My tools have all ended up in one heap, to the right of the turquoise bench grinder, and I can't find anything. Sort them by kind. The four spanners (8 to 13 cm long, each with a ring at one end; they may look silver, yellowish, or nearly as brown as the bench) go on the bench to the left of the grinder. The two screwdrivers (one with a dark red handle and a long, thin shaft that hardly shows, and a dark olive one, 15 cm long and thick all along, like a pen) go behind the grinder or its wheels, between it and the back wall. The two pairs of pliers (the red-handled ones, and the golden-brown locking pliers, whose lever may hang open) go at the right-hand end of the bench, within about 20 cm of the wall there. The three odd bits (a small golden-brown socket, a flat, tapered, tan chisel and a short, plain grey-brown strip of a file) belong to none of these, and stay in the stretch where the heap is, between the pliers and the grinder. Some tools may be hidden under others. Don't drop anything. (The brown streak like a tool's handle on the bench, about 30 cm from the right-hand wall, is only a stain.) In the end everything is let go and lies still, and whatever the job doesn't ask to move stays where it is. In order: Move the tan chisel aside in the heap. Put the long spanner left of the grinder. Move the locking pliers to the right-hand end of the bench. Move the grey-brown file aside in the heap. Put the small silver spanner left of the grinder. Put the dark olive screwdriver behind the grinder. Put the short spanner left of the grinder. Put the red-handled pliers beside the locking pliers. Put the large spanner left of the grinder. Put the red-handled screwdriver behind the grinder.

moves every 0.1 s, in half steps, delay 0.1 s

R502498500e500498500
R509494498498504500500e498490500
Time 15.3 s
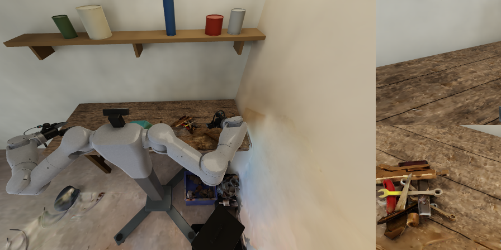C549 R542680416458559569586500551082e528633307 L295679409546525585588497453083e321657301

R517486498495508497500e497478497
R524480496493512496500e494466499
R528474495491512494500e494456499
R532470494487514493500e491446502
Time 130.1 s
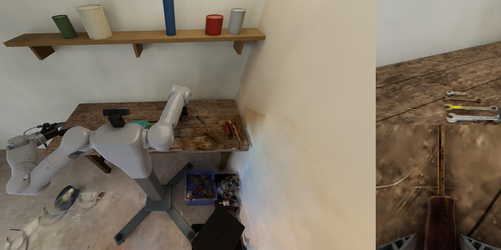C549 R486731470485598489440500580027e491622415 L295679409546525585588497453083e321657301

hold
R498500500500500502472
R500500500500500502472
R500500500500500502482
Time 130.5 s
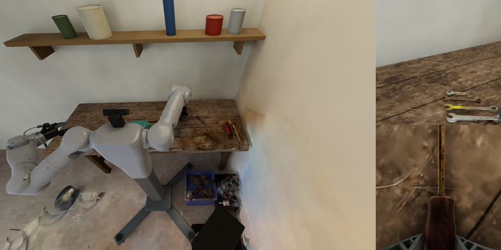C549 R486731470485598489440500580019e491622415 L295679409546525585588497453083e321657301

R500500500500500500482
R500500500500500500482
R500480500
R500460500
R499426504
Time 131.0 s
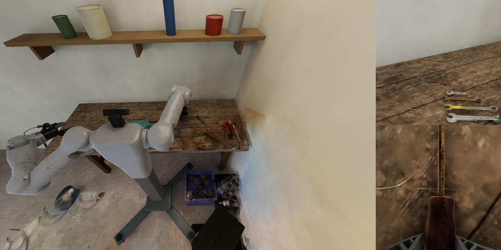C549 R486728470485598488440500580019e491619414 L295679409546525585588497453083e321657301

R500404502
R501404504
R500414506
R501450504
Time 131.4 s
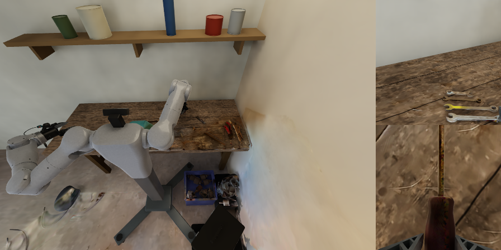C549 R486711470485598488440500580019e492611411 L295679409546525585588497453083e321657301

R499480504
hold
hold
hold
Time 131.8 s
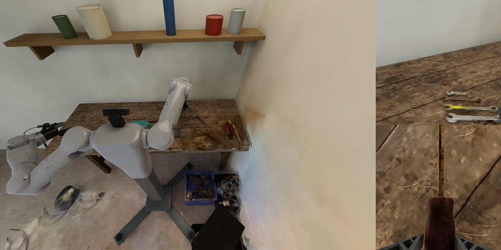C549 R486708470485598489440500580019e492608410 L295679409546525585588497453083e321657301

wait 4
R474500504500508500490
R449500506500514500490
R409500510500520500490
R387500513500528500490
R371500513500530500490
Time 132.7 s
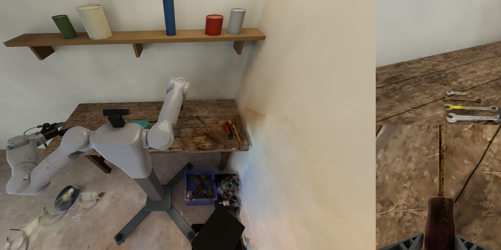C549 R474708472483598491452499588019e488607411 L295679409546525585588497453083e321657301

R367500514500530500490
R363500513500530500490
R365504512498530500490
R367514514500530502490
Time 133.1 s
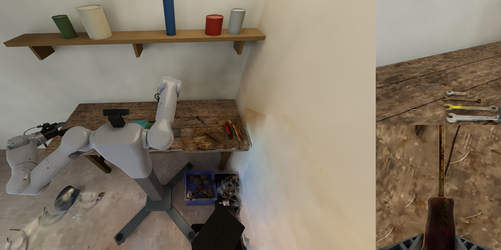C549 R448708475481598496475499597019e477607413 L295679409546525585588497453083e321657301

R367524514500530502490
R400560506498520501490
R427590502500512500490
R464592497498506500490
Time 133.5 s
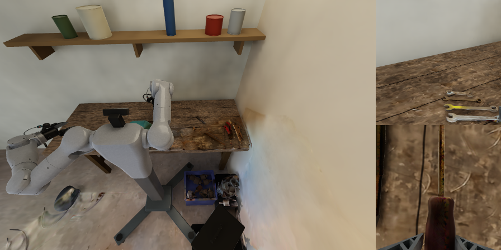C549 R426715479479598500494499600019e466614416 L295679409546525585588497453083e321657301

R479576493
R492552498
R497540497
R500522500500500500514
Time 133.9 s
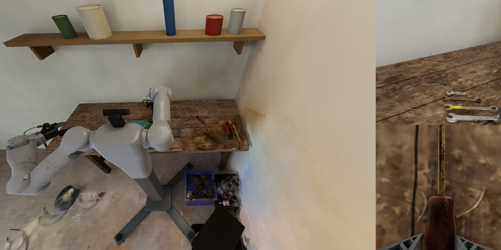C549 R422728478479598499495500600019e463624418 L295679409546525585588497453083e321657301

R500510500500500500512
R502504500500500498510e488500499
Re488498499
hold
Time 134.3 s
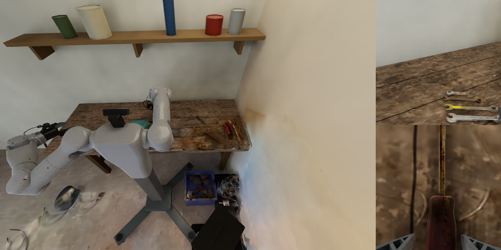C549 R422730478479598499495500600030e462625419 L295679409546525585588497453083e321657301

hold
hold
hold
hold
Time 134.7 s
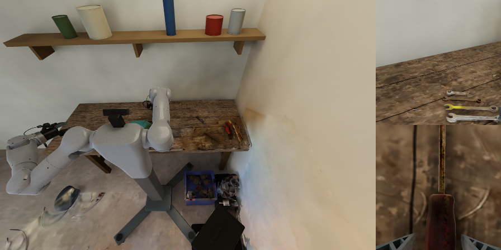C549 R422730478479598499495500600030e461625419 L295679409546525585588497453083e321657301

hold
hold
hold
R500478500
R502456500
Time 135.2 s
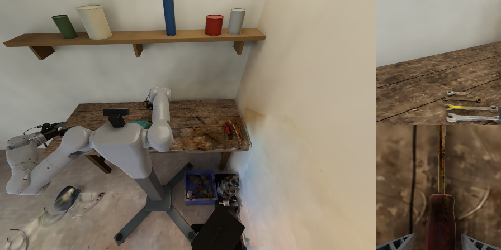C549 R422729478479598499495500600030e461624418 L295679409546525585588497453083e321657301

R504428501500500500507
R506412500500500502507
R504394501500500502513
R506386501500500500510
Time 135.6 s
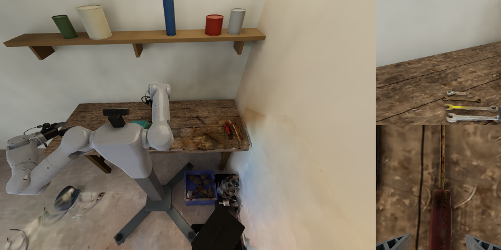C549 R423716478479598499495500600038e462615416 L295679409546525585588497453083e321657301

R503384503502500500515
R503388503502500500510
R501408502501500502511
R501426502501500502506
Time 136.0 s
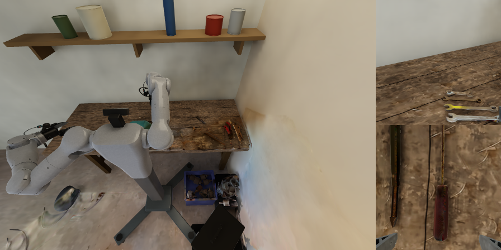C549 R424694478480598499495500600055e464604412 L295679409546525585588497453083e321657301

R501460502
R500484502
hold
hold
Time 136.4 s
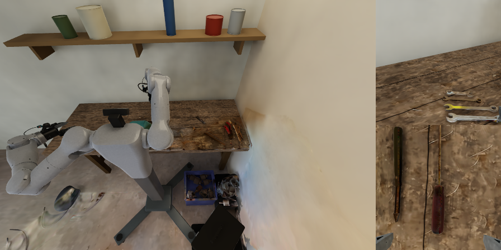C549 R424687478479598499495499600059e464601410 L295679409546525585588497453083e321657301

hold
hold
hold
hold
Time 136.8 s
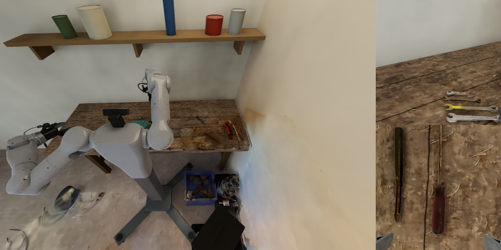C549 R424687478479598499495500600059e465601410 L295679409546525585588497453083e321657301

hold
hold
hold
hold
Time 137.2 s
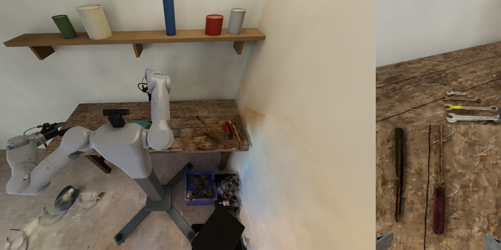C549 R424687478479598499495500600059e465600410 L295679409546525585588497453083e321657301

hold
hold
hold
